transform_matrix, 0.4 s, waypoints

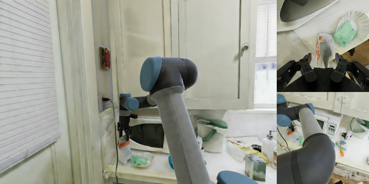R 656 62 162, -1 8 -100, -98 -19 0, 65. Camera -157 427 554, 85 -52 -9, -52 -85 -3
matrix: 0.186 -0.983 -0.011 0.656 -0.979 -0.186 0.083 0.062 -0.084 -0.005 -0.996 0.162; gripper: 0.065

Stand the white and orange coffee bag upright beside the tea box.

matrix: 0.186 -0.982 -0.016 0.655 -0.978 -0.187 0.088 0.063 -0.089 0.000 -0.996 0.158; gripper: 0.006
